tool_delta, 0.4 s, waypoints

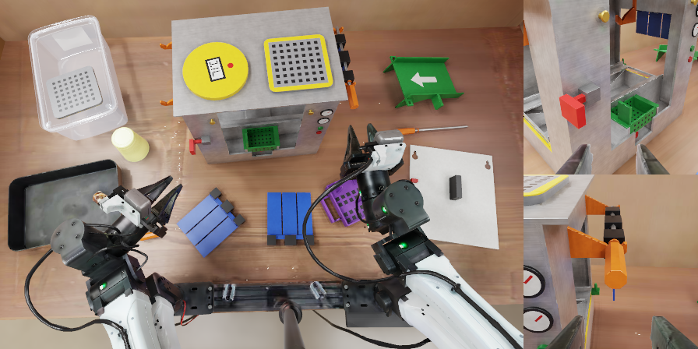R 191 549 258, -10 7 99, 99 0 10, 34. L -183 579 157, 63 7 77, 78 1 -63, 24. Camera 783, -1 96 30, 100 1 0

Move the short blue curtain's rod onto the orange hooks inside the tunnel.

R500499569500500499501 L500500500500500500501
